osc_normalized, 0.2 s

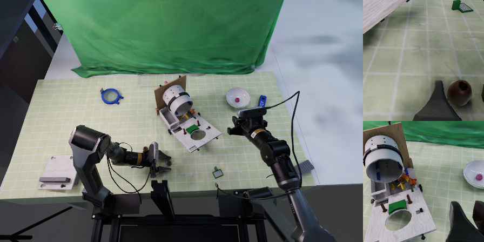R 259 -222 255, 80 25 -55, 26 -96 -6, 19. L 159 50 15, 3 -87 -50, -100 -5 2, 47. Camera -136 -10 934, 49 0 -87, 1 -100 0

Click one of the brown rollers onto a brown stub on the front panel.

[0.000, 0.000, 0.000, 0.000, 0.000, 0.000, 0.64, 0.002, -0.002, 0.001, -0.001, -0.003, 0.002, 0.07]
